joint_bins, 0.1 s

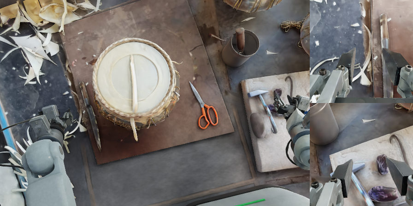R joints -47 37 -44 111 77 18 71, 386 -286 180, 65 -30 -69, -42 -91 0, 49. L joints 53 -32 -13 -68 -55 38 8, 529 576 193, 56 4 -83, 6 -100 -1, 39. Camera 339 254 1081, 15 -4 -99, -24 -97 0

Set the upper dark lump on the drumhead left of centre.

125 130 129 121 126 132 126 126 128 128 129 128 128 128 128 96
